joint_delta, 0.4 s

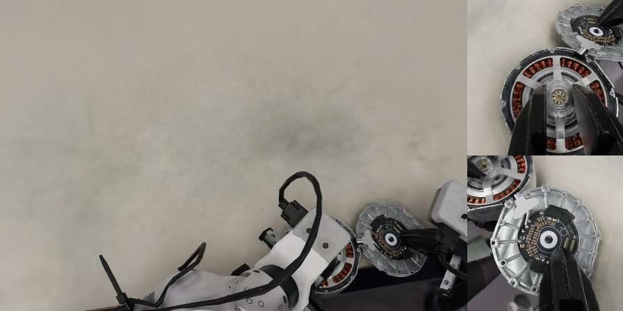R joints 2 -43 -10 -1 10 18 68, 254 -203 17, 45 65 -61, 82 -57 -1, 0. L joints -39 17 -49 -21 -66 60 37, 244 -92 41, 47 -60 -64, -79 -62 0, 21. Camera 70 30 692, 43 -5 -90, -11 -99 0

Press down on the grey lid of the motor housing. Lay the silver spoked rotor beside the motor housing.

R508503512507491514495500 L502503492502506496492479
